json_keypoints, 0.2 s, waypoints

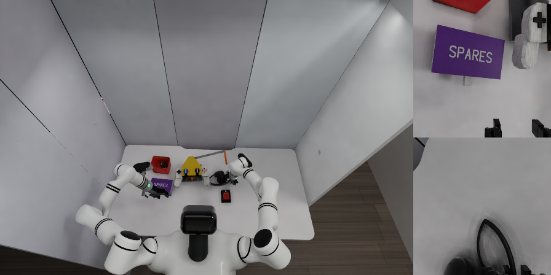R 452 -191 41, 16 3 -99, -74 -65 -14, 18. L 317 202 153, 0 -38 -93, -1 -93 38, 47. Camera -121 -16 1337, 57 -2 -82, -1 -100 1
{"right": {"points": [432.7, -195.0, 159.2, 466.0, -178.8, 43.6, 438.0, -203.4, 38.2]}, "left": {"points": [317.0, 247.0, 264.3, 316.4, 171.0, 165.6, 316.8, 232.8, 140.6]}}

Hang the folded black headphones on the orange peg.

{"right": {"points": [433.1, -194.1, 159.2, 462.8, -180.3, 42.9, 442.3, -198.3, 38.8]}, "left": {"points": [316.9, 246.9, 264.4, 316.4, 171.4, 165.5, 316.8, 232.4, 140.8]}}
